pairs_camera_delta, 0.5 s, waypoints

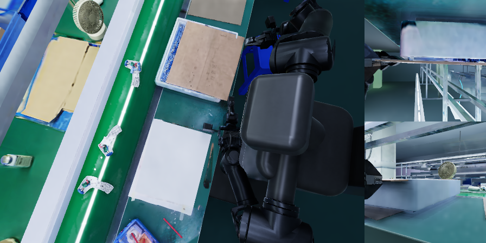R 336 -410 1060, -99 12 -3, 0 23 97, 0. L 236 -105 988, 9 -97 22, -1 -22 -98, 0. Camera 1005, 0 -22 -97

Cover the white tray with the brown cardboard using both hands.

R: position x=-22 y=-7 z=-2 rotation rx=+0.1 ry=-0.4 rz=+0.0 | L: position x=-20 y=-6 z=-3 rotation rx=+0.0 ry=-0.5 rz=+0.2 grip=+13
